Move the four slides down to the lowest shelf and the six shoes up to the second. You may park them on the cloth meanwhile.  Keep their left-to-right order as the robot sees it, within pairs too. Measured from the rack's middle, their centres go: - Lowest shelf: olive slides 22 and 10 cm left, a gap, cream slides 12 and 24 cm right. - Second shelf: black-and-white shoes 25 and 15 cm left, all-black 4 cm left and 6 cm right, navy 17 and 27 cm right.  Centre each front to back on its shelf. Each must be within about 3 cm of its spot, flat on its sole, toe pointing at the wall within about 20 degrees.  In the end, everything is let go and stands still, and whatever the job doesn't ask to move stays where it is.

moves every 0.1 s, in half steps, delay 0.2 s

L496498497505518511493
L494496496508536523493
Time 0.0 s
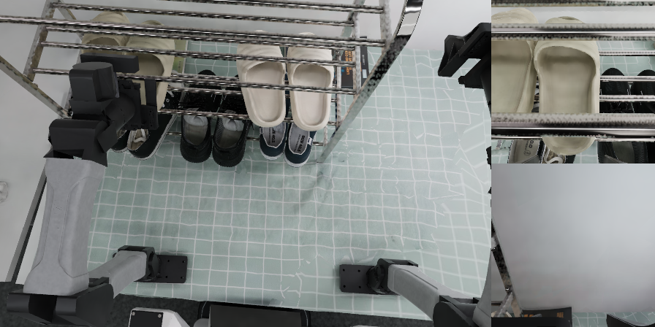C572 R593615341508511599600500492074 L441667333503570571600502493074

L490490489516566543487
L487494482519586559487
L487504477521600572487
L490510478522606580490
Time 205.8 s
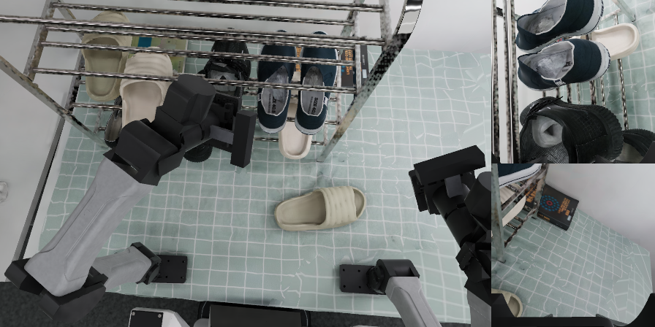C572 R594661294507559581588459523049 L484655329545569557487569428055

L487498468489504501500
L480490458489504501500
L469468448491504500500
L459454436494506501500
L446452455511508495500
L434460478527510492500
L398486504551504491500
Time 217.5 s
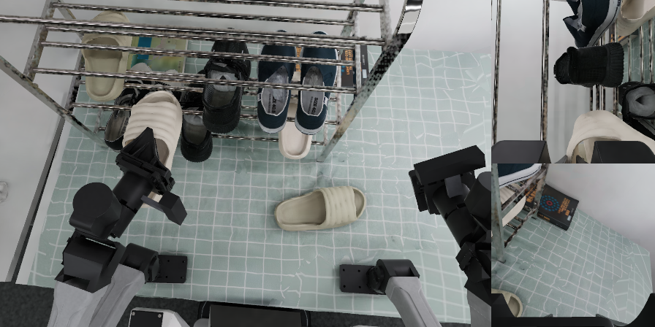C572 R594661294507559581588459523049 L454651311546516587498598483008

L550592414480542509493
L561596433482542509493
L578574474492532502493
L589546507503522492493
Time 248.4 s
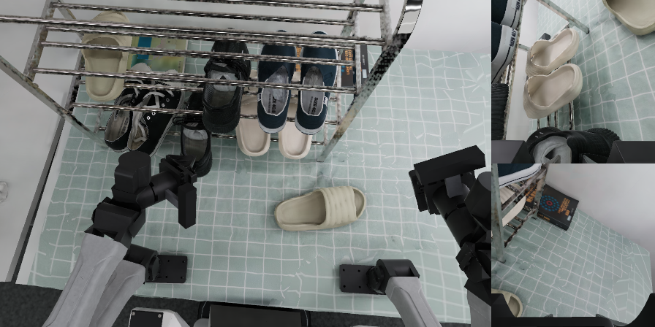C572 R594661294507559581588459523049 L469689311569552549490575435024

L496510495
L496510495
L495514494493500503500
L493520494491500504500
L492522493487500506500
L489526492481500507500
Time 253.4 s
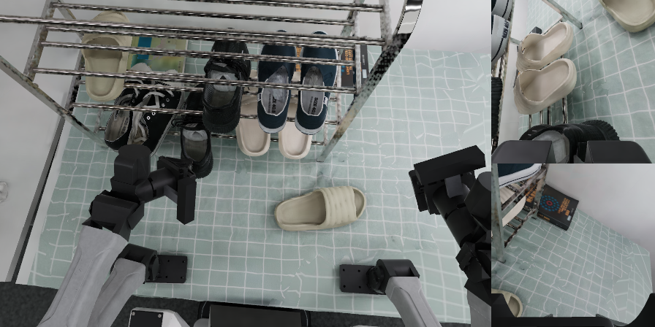C572 R594661294507559581588459523049 L467690311566559545487569429004

L507490497505502497496
L507490497505502497500
L507490497505502496495
L506490499505502496500
L508490498505502497500
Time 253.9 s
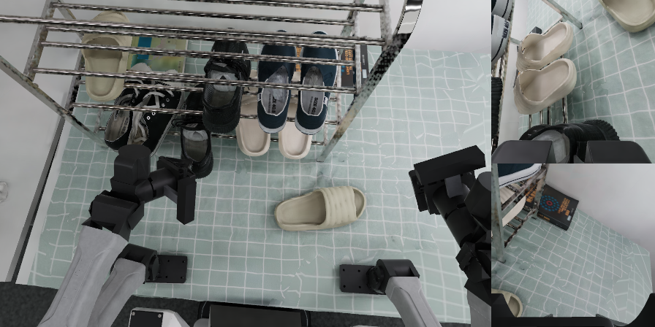C572 R594661294507559581588459523049 L467690311566559545487569429003

L507490497505502497500
L507490497505502496497
L506490499
L508490498505502497497
L508490498505502497497
L508490498505502496497
L506490499
L507490497
L508490498505502497497
L508490498505502497497
L507490497
L505490497
L506490499
L508490498505502496497
L507490497
L507490497505502497497
L508490498505502497497
L508490498505502496497
L504500500
L503512501503502496497
L503512501503504496529
L504512500504504498529
L504512500504504498524
L510512498504506498500
L510512498504506498500
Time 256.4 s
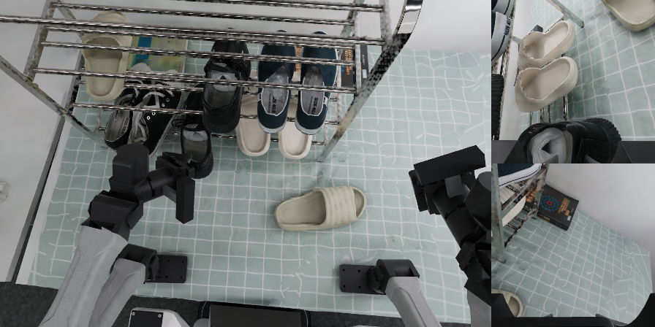C572 R594661294507559581588459523049 L467690311566559546488569428031

L508512498504506498500
L510512498504506498500
L510512498504506498500
L508514494493498499500
L506516488481490502500
L510518489471484505500
L517516490466482507500
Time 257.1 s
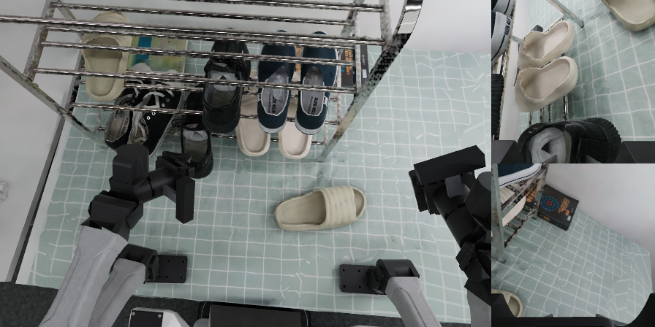C572 R594661294507559581588459523049 L466690311566560546489568428031

L520508500473486504500
L517506508481490502500
L511498524495496498500
L512486539507502497500
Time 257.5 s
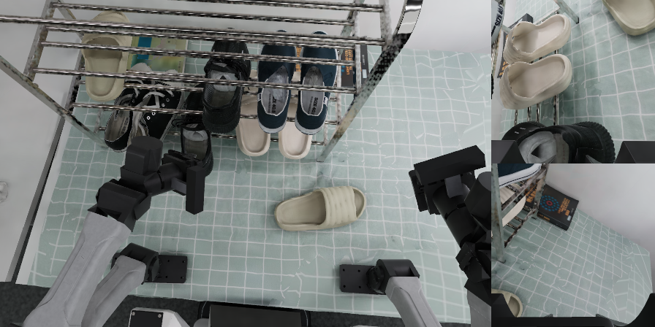C572 R594661294507559581588459523049 L469692311561568541491557419031

L513482542511504495500
L515478546514506493500
L514478549514506493500
L512480549515506495500
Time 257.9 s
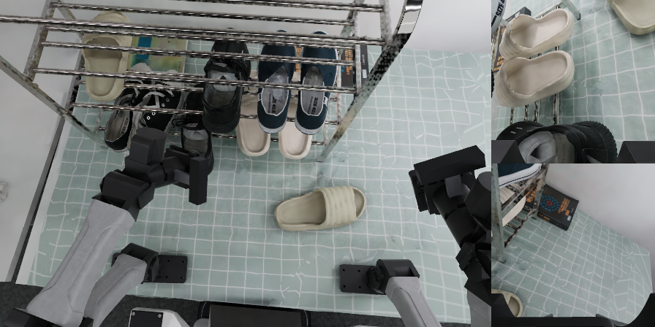C572 R594661294507559581588459523049 L469693314560570539492554416031

L511488537512504497500
L507496523511502499500
L507496519511502499500
L507494519511502499500
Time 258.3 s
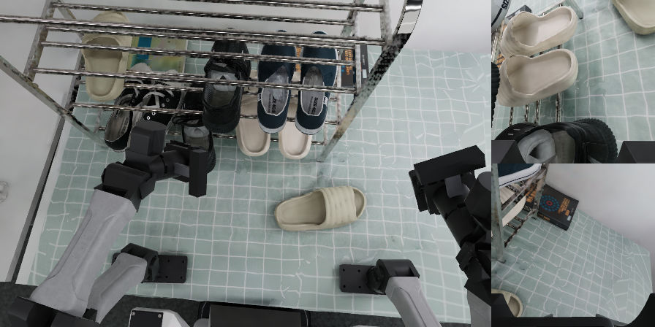C572 R594661294507559581588459523049 L469693316560570538493552415031

L507494519511502499500
L507494519511502499500
L507494519511502499500
L507494519511502499500
L507494519511502499500
L506494517511502499500
L507496514508502498500
L506498508506502499500
L504500503
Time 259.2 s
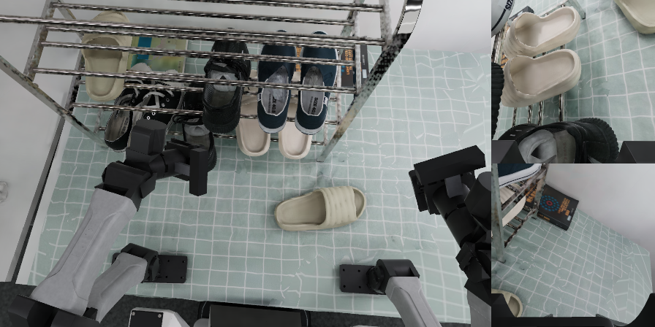C572 R594661294507559581588459523049 L470693318561569539493554416031

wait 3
L504502500
hold
hold
L500504496502498499505
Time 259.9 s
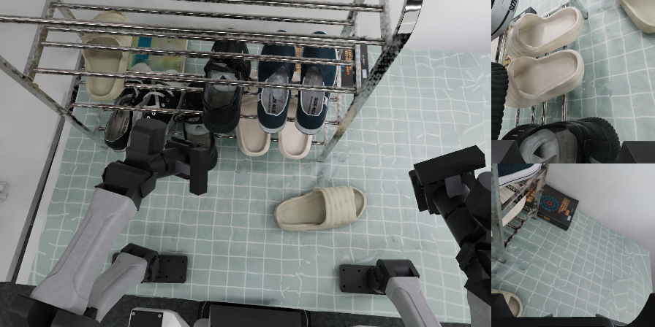C572 R594661294507559581588459523049 L470692319561569540493555417032

L498508492500494500505
L501506488502490499500
L501508484499488498500
L504508480497486499500
L508506479495486498500
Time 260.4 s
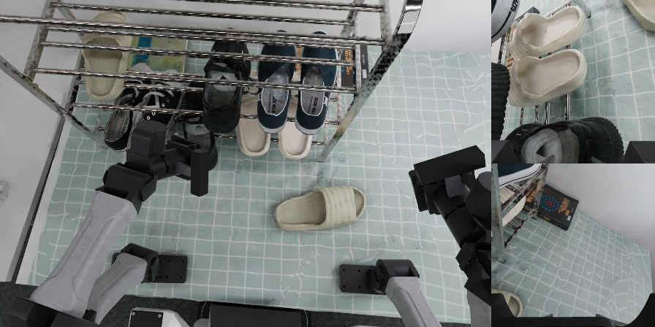C572 R594661294507559581588459523049 L470692319560567543494558419037

L511510477494488496500
L516512477493488494500
L516514477490490494500
L516518477488492494500
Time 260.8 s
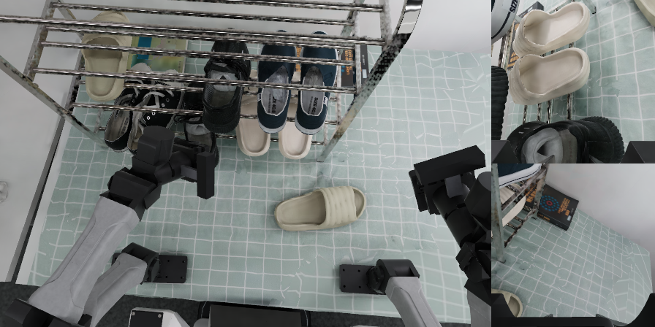C572 R594661294507559581588459523049 L471692319557567548496560420037

L511514477487496495500
L509514476486500498500
L507514477486500498500
L505514478486500498500
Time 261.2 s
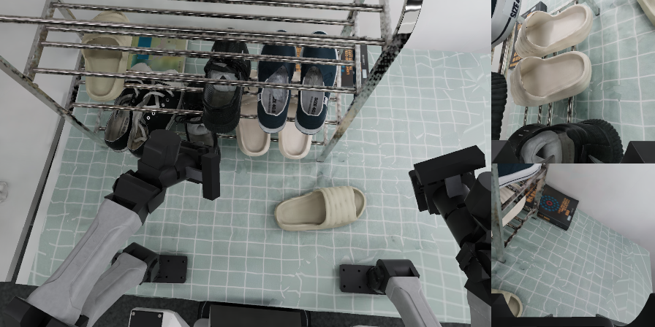C572 R594661294507559581588459523049 L473692318556566550499561421037

L503514479486500498500
L503514479486500498500
L502514477486500498500
L503514479486500498500
L502514477486500498500
L503514479486500498500
L503514479486500498500
L502514477486500498500
L502514477486500498500
L503514479486500498500
L502514477486500498500
L502514477486500498500
L503514479486500498500
L503514479486500498500
L503514479486500498500
L503514479486500498500
L503514479486500498500
L501514479486500498500
L501512479488500499500
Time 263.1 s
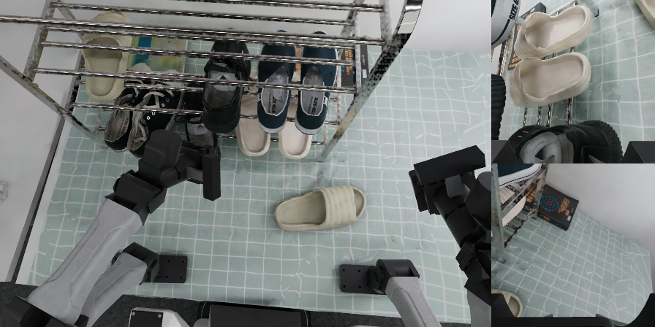C572 R594661294507559581588459523049 L474692318557566549499561421037

L502510481488502499500
L500508482491502500500
L500508482491502500500
L501508484491502500500
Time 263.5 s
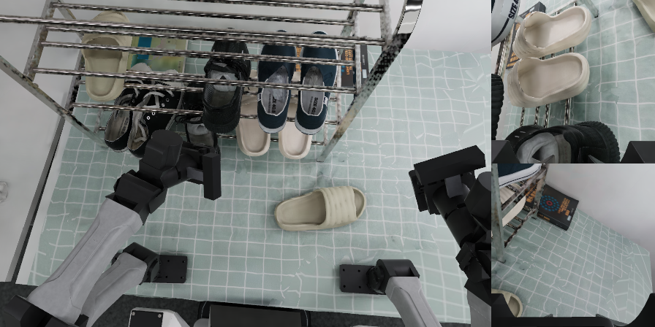C572 R594661294507559581588459523049 L474693318557566549500559419037

L501508484491502500500
L501508484491502500500
L502504490494498501500
L503502496498494501500
L505502496496492502500
L503502496495490503500
L503502496494490501500
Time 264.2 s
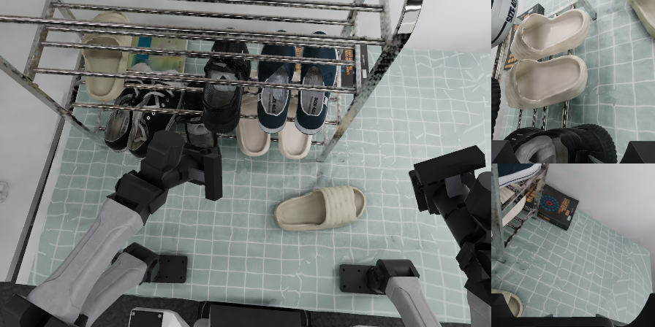C572 R594661294507559581588459523049 L475693317557567547500558419037

L505498497494490501500
L504494498498494501500
L502492499503498501500
L497488504
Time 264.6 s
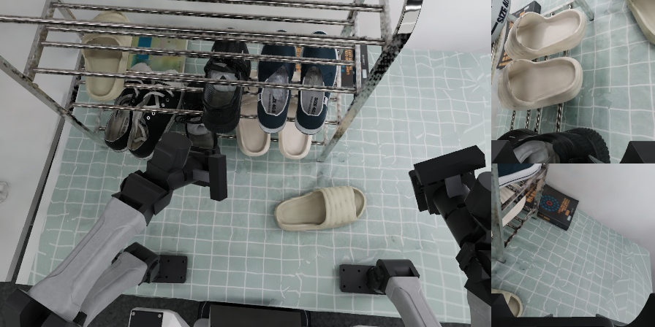C572 R594661294507559581588459523049 L477695315556569546501555416037

L497488504
L497488504504498500493
L497488504504498500493
L497488504504498500487
L497488504503498501487
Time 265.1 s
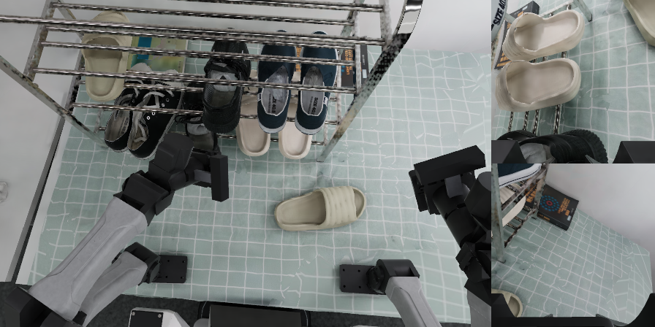C572 R594661294507559581588459523049 L477695315556569546501555416029

L496488502502498499488
L497488504504498500490
L498486505504498500491
L501482511508500498492
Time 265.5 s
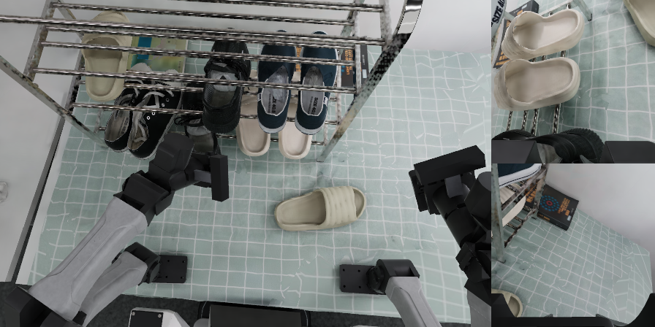C572 R594661294507559581588459523049 L477696314556570545502553415014

L500478513511500499493
L501478515511500499495
L501478515511500499495
L501478515511500499491
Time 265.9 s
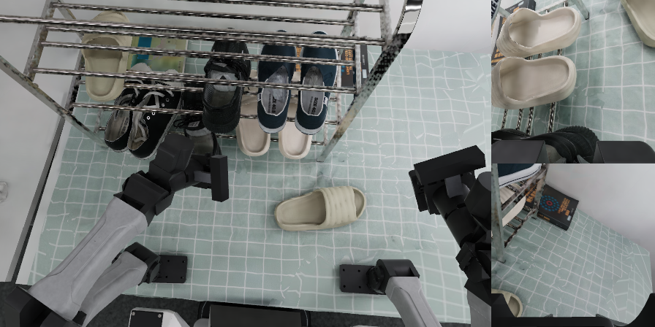C572 R594661294507559581588459523049 L477697313555571544502552414009

L501478515511500499491
L501478515511500499492
L500478513511500499492
L500478513511500499492
L502478513511500499492
L500478513511500499492
L500480513511500499492
L502478513511500499492
L500480513511500499492
L500480513511500499492
L502480513511500499492
L500478513511500499492
L500478513511500499492
L502478513511500499492
L502478513511500499492
L500480513511500499492
L500480513511500499492
L502478513511500499492
L502480513511500499492
L500478513511500499492
L500480513511500499492
L502480513511500499492
L500478513511500499492
L500480513511500499492
L497478493500494504492
L493476472489490510492
L493472448480482514492
L493472435475476516492
L498466421476464516492
L500464411476454514492
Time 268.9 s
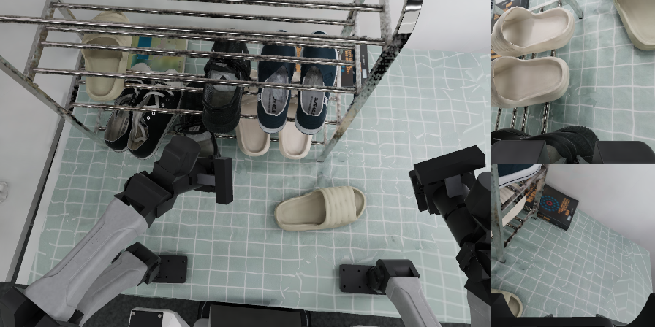C572 R594661294507559581588459523049 L478694309551576541502547412009

L500456411480444509492
L497448415485434505492
L485442430491426504492
L476440440496422506492
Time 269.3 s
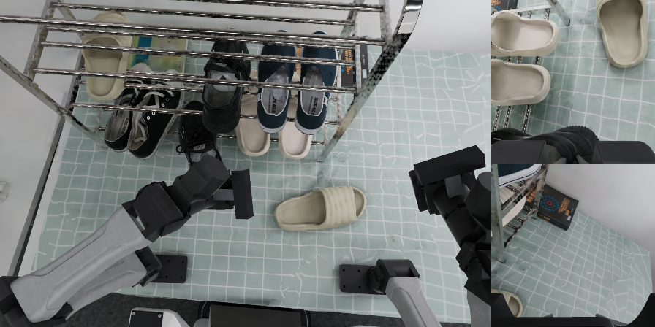C572 R594661294507559581588459523049 L484687294543582538512537408009

L461434465509420509492
L452430478519420511492
L443422500531436514492
L437416516540450519492
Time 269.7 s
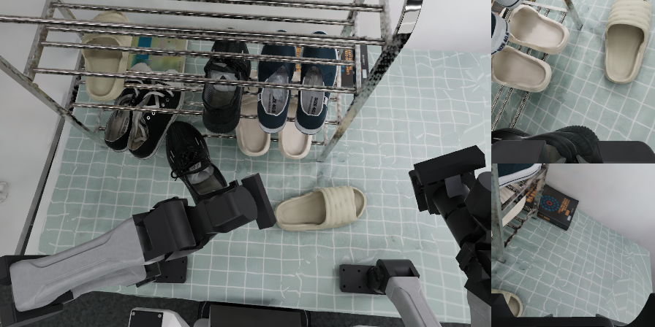C572 R594661294507559581588459523049 L489676284533582547538534414009

L429418531538474520492
L427422537534492521492
L437450530522500518492
L449472519512504516492
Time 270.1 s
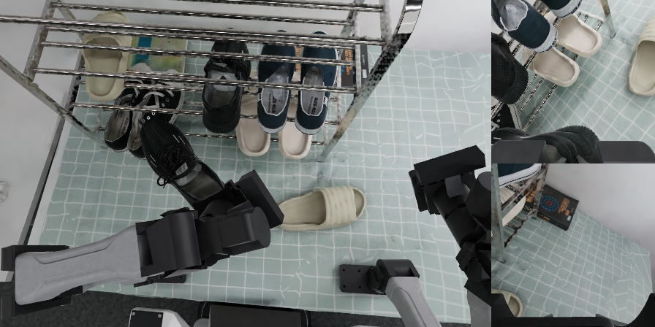C572 R594661294507559581588459523049 L487663284523574563553545428009

L456484514507502514492
L463490511507500514492
L466492507506500513492
L466492507506500513492
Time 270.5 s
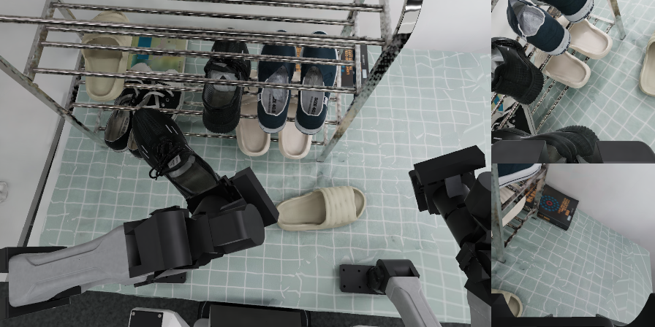C572 R594661294507559581588459523049 L484660286522571566552549430009

L466492507506500513492
L466492507506500513492
L466492507506500513492
L468492506506500513492
L468492506505498511492
L472494507504498509492
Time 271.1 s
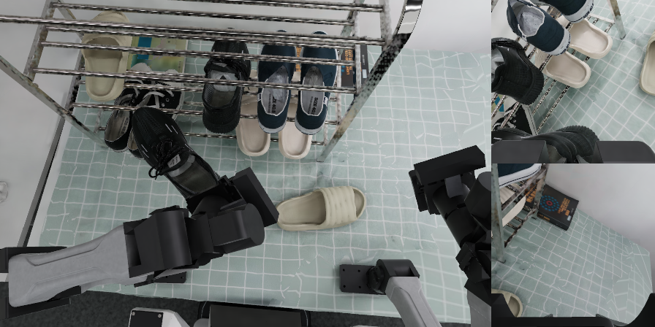C572 R594661294507559581588459523049 L484660286522571567551550430009

L478496506503498507492
L480496505503498507492
L482496504503498507492
L482496504503498505492
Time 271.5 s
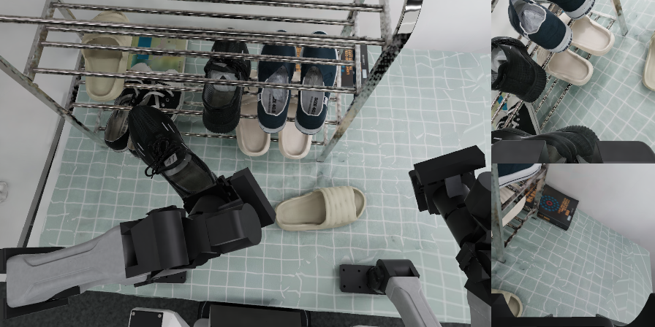C572 R594661294507559581588459523049 L483659286521571567549551430009

L482496504503498505492
L483496506503498505492
L483496506503498505492
L484496503503498505492
L484496503503498505492
L484496503503498505492
L486496502503498505492
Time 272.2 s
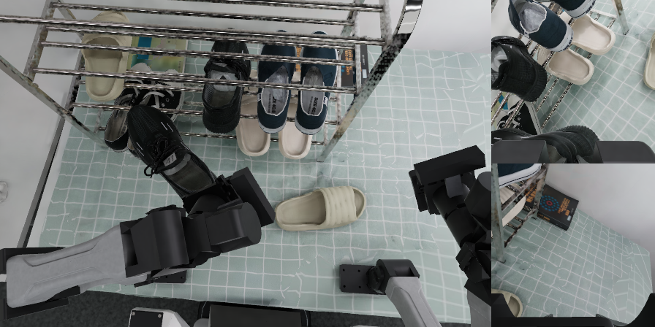C572 R594661294507559581588459523049 L482659287520571567549552430009

L486496502503498505492
L486496502504498505492
L486496502504498505492
L486496502
L486496502
L486496502
L487496502
L489498501
L489498501
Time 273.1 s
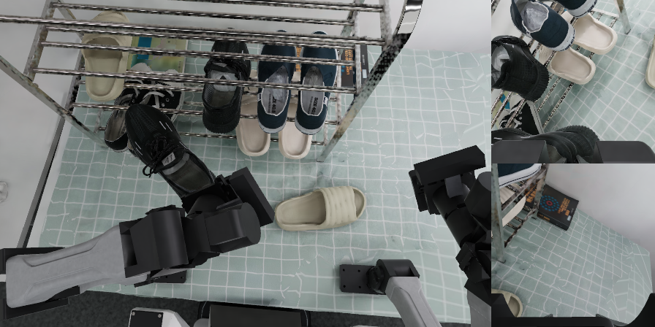C572 R594661294507559581588459523049 L482659287520571568549552431009

L489498501
L493496503500510504492
L496492506498522505492
L493492512494540510492
L492494517490554511492
L497494521491566509492
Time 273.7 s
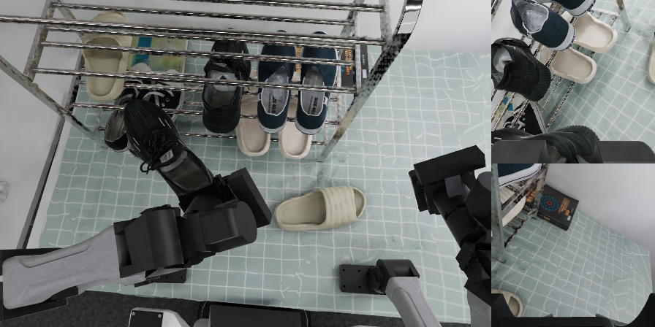C572 R594661294507559581588459523049 L480658288521571567545554429009

L502494523492574506492
L507498525495576503492
L515498528498576496492
L520502528502572490492
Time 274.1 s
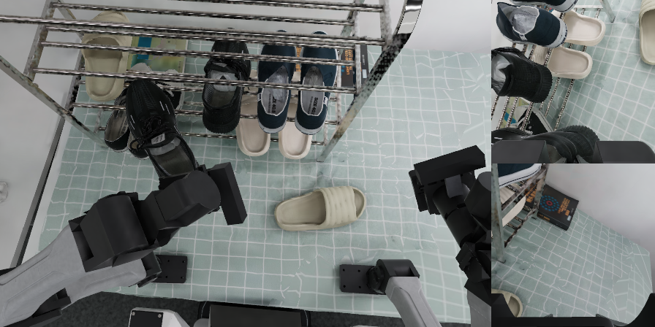C572 R594661294507559581588459523049 L472656292530576558525553419009

L525502530504570485492
L529508537501564484492
L530512545500558482492
L531498556501552484492
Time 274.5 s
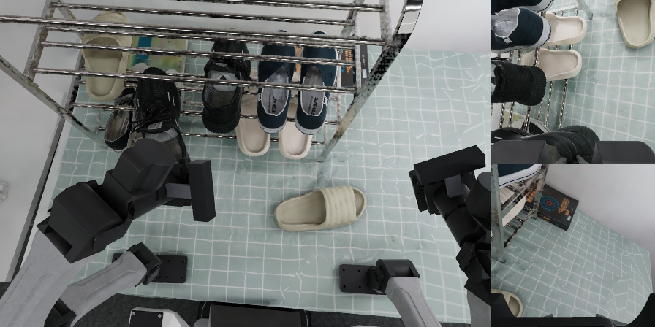C572 R594661294507559581588459523049 L465658296541579546505549413009

L531488565501546488492
L534482572502538490492
L534472577506532488492
L536472576507526488492
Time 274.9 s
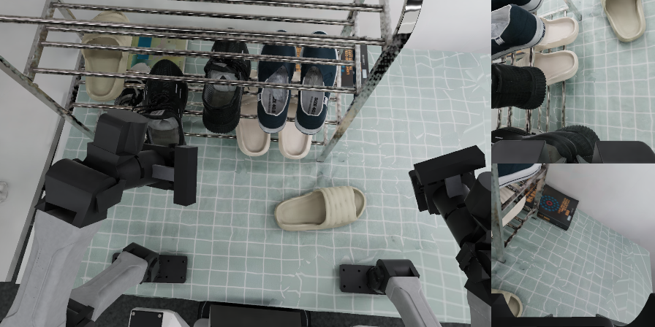C572 R594661294507559581588459523049 L462660304546581536492545411009

L536476572506520488492
L537476569505516487492
L538476566507514486492
L537478564506510484492
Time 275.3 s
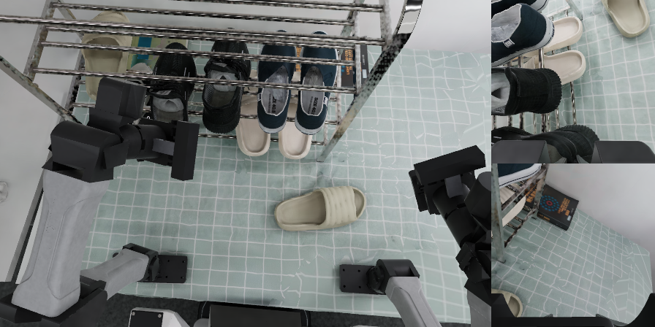C572 R594661294507559581588459523049 L463659314548582532484543411008

L536482563506510484492
L535486556506508484492
L535488554508508483492
L532498540506506484492
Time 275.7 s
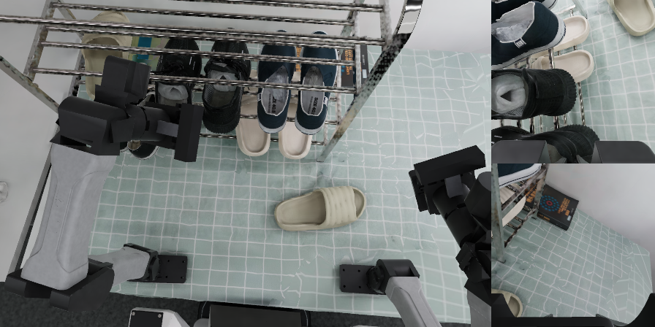C572 R594661294507559581588459523049 L464658321548583530482542411008

L530508536502506486492
L531508534502504486492
L531506534502504486492
L531506534502504486492
L530508535502504486492
L530506535502504486492
L531506534502504486492
L530506535502504486492
L531506534502504486492
L531506534502504486492
L530506535502504486492
L530506535502504486492
L531506534502504486492
L531506534502504486492
L531506534502504486492
L530506535502504486492
L531506534502504486492
L525498524501504488492
L517488512501504493492
L523482516500504491492
L526478518500504487492
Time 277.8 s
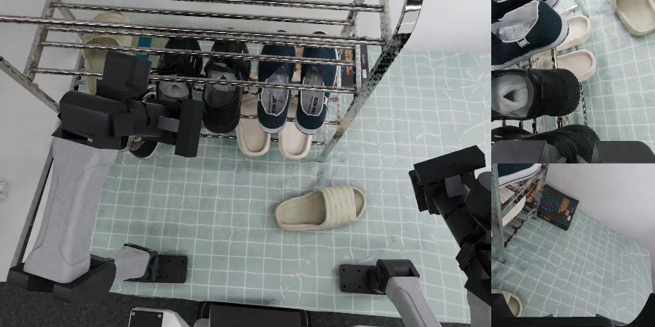C572 R594661294507559581588459523049 L465658322548583530482542411008

L533472528506504484492
L539468535512504479492
L540470534512504479492
L538470533515502480492
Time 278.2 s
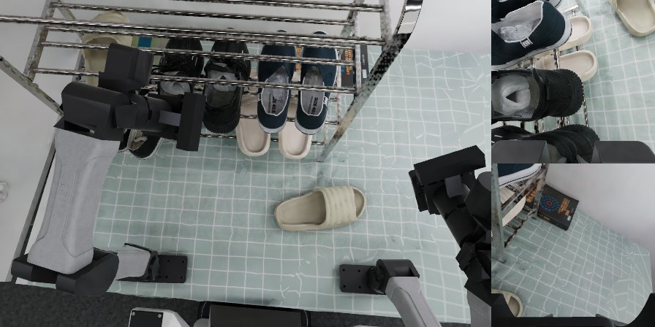C572 R594661294507559581588459523049 L465657324548583528482541410008

L536468534515502480492
L533468533514502482492
L531482528510502484492
L529494524508502483492
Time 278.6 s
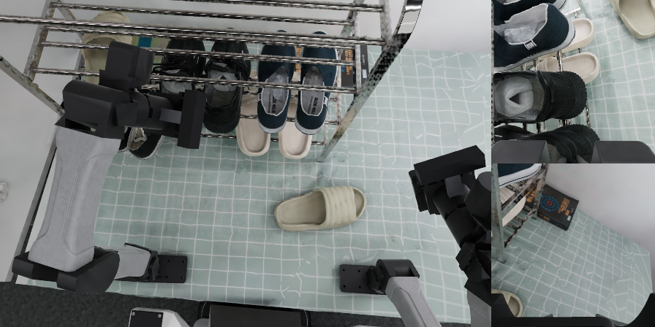C572 R594661294507559581588459523049 L466657325549582528483541411008

L529494519510502484492
L527494516512502483492
L523498511508502485492
L519504508504502489492
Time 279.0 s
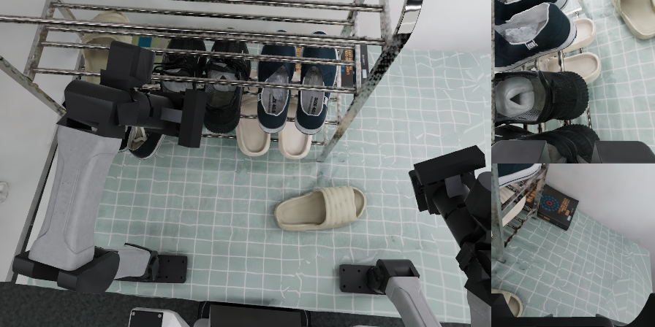C572 R594661294507559581588459523049 L466658325549582529483542411008

L520504510502502490492
L520502510501502488492
L520502510502502490492
L520502510502502490492
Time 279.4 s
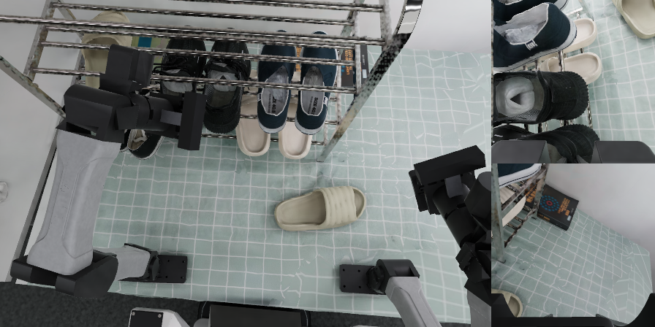C572 R594661294507559581588459523049 L466658325550581530483543411008

L520502510501502488492
L520502510502502490492
L520502510502502490492
L520502510502502490492
L520504510501502488492
L520502510502502490492
L520502510502502490492
L520502510499502489492
L520502510500502491492
L508502498498504490522
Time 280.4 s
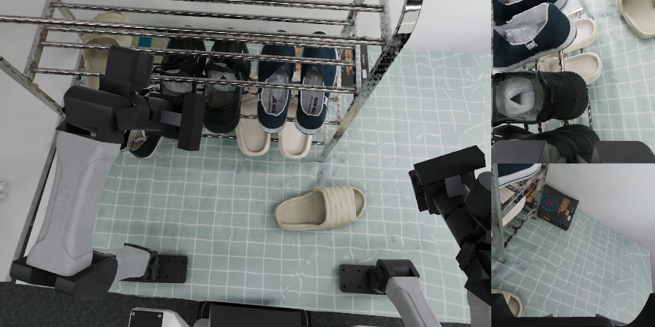C572 R594661294507559581588459523049 L466658325550581530483543411008

L496502486496506491522
L498504486496506491537
L501506479494506492516
L507506477492504493508
L508502479494504492500
